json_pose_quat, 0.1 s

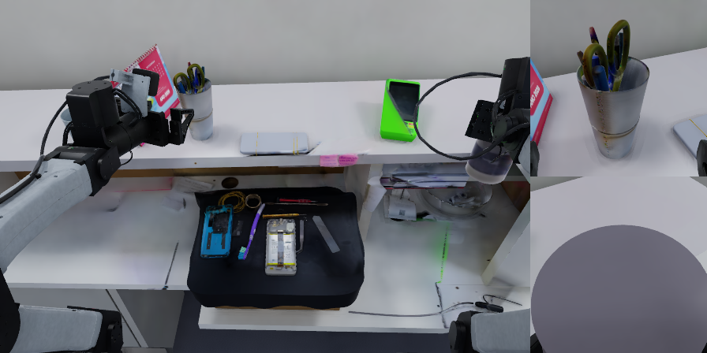R 347 -419 452, 75 -44 -49, -50 -87 1, 73. L 383 230 473, 92 -34 -19, -35 -94 1, 98. Camera -253 -3 872, 74 5 -67, 4 -100 -3
{"right": {"position": [0.347, -0.419, 0.452], "rotation": [0.136, 0.836, -0.220, 0.485], "gripper": 0.073}, "left": {"position": [0.383, 0.230, 0.473], "rotation": [0.117, 0.761, -0.133, 0.625], "gripper": 0.098}}

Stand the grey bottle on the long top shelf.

{"right": {"position": [0.344, -0.423, 0.471], "rotation": [0.142, 0.822, -0.228, 0.502], "gripper": 0.063}, "left": {"rotation": [0.117, 0.760, -0.133, 0.625]}}
